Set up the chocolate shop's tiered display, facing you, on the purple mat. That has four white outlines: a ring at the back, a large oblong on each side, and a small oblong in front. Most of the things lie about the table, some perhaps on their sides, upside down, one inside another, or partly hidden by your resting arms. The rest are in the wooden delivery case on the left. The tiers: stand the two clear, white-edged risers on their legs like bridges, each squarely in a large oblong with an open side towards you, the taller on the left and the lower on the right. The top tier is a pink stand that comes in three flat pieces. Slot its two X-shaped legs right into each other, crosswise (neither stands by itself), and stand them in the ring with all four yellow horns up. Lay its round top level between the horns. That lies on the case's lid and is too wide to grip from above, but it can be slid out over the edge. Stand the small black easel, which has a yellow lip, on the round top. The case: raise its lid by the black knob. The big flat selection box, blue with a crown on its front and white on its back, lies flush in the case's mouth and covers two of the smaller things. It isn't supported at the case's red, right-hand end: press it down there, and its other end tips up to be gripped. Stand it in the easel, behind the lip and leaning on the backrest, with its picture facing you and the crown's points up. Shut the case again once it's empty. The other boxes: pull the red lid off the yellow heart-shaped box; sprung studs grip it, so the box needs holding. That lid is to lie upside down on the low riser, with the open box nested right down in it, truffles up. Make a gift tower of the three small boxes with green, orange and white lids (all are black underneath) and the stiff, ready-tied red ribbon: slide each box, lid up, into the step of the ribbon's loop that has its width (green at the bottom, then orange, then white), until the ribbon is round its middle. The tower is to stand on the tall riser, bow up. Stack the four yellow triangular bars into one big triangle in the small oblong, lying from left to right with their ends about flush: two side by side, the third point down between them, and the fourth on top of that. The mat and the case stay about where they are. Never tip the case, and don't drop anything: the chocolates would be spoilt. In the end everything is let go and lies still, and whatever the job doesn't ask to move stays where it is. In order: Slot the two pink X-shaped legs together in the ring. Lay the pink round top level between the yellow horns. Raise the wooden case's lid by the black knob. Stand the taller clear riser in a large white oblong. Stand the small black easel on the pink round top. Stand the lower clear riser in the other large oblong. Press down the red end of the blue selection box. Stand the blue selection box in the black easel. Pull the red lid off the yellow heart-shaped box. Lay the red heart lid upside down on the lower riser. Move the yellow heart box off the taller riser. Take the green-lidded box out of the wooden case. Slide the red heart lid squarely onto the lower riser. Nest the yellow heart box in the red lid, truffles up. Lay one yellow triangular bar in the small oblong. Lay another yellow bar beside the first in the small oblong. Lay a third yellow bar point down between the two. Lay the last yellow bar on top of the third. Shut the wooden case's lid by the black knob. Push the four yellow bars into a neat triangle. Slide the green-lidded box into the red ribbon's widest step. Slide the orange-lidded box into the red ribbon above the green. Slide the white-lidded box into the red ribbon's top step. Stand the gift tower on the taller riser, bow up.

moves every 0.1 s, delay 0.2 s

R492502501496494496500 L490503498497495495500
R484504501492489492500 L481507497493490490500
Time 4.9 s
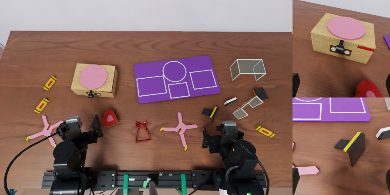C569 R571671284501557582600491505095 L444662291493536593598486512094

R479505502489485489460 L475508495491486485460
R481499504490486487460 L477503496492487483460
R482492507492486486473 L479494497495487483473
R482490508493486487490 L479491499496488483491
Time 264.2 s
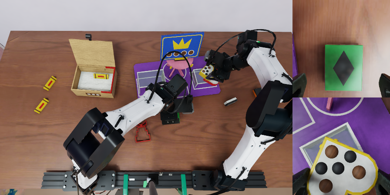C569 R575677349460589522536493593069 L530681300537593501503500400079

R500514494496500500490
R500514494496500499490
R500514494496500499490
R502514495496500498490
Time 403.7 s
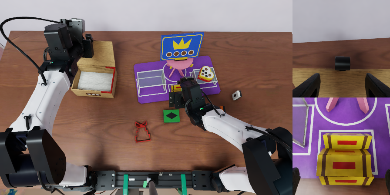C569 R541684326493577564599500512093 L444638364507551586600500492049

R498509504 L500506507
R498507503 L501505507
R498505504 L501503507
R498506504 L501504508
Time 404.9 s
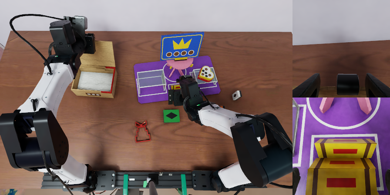C569 R541690330493577563599500511093 L443643371507551586600500492049

L503501500
L503500500
L502501500
hold
R500500499500500500460 L501501500500500499460
R500500499500500500460 L501500500500500499460
R500500499500500500460 L501501500500500499473
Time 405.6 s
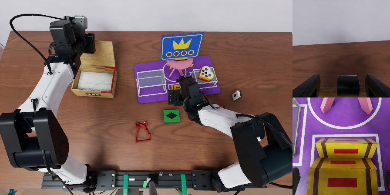C569 R541690330493577563599500511083 L443643371507551586600500491038

R500500499500500500460 L499501500499499500481
R501500499500500500460 L499501500499499500481
R501500499500500500460 L499501500500499500481
R500500499 L498498488498499500490
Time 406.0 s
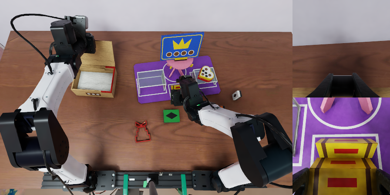C569 R541690330493577563599500511071 L444643371508551586600500491020

L498495476496499500490
L497495462494499500490
L497496451493500500490
L497497454494500500490
L497503455494501500490
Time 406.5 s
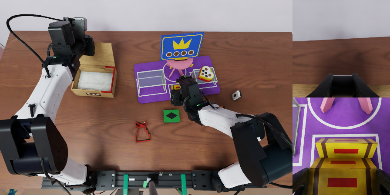C569 R541690330493577563599500511071 L443642366507554584600499492020

L497506453494501500490
L497507456494501500490
L496512456494501500490
L496516456494501500490
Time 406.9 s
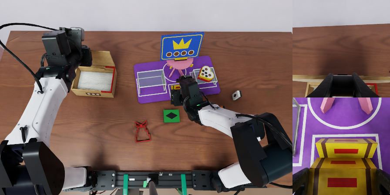C569 R541690330493577563599500511071 L443642353506560580600499493020

L496517458495501500490
L496522460494501500490
L496527459494501500490
L496527462494501501490
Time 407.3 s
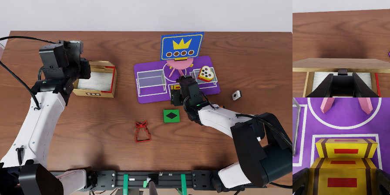C569 R541690330493577563599500511071 L442646341506564576600499493020

L496532464493501501490
L496536467493501501490
L496535469493501501490
L496539473493501501490
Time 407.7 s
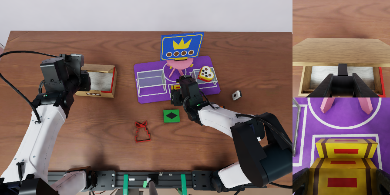C569 R541690330493577563599500511071 L441654332506569572600499493020

L496542476493501501490
L497541479493501500490
L497539483494501500490
L497536487494501500490
